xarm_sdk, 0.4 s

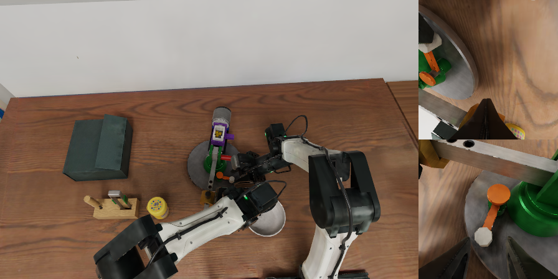R 336 -104 45, -5 76 -65, 100 8 3, 36. L 249 -40 67, 43 21 -88, -90 21 -38, 0. Camera 55 -3 819, 48 -3 -88, -6 -100 -1
right.set_servo_cartesian([336.2, -103.8, 45.3, 177.7, -49.4, 96.6])
right.set_gripper_position(336)
left.set_servo_cartesian([248.6, -40.4, 67.4, -156.5, 16.0, -96.6])
left.set_gripper_position(0)

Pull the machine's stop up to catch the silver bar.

right.set_servo_cartesian([332.2, -93.6, 36.3, 179.3, -49.7, 95.1])
right.set_gripper_position(333)
left.set_servo_cartesian([248.6, -40.4, 67.4, -156.4, 16.1, -96.6])
